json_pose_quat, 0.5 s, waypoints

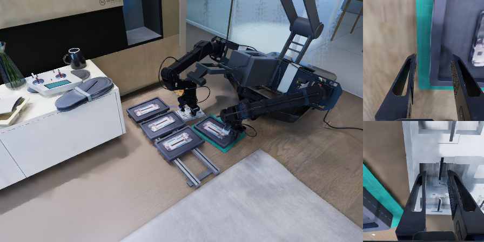R 123 -273 21, -8 2 -100, -26 -97 0, 22. L 109 66 68, 0 0 -100, 6 -100 0, 33. Camera 964 611 1024, -48 -58 -66, -77 64 0
{"right": {"position": [0.123, -0.273, 0.021], "rotation": [0.007, -0.991, 0.131, 0.039], "gripper": 0.022}, "left": {"position": [0.109, 0.066, 0.068], "rotation": [0.002, 1.000, 0.029, 0.000], "gripper": 0.033}}

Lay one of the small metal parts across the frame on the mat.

{"right": {"position": [0.123, -0.275, 0.020], "rotation": [0.007, -0.990, 0.132, 0.039], "gripper": 0.000}, "left": {"position": [0.134, 0.171, 0.087], "rotation": [-0.002, 1.000, 0.031, 0.000], "gripper": 0.034}}
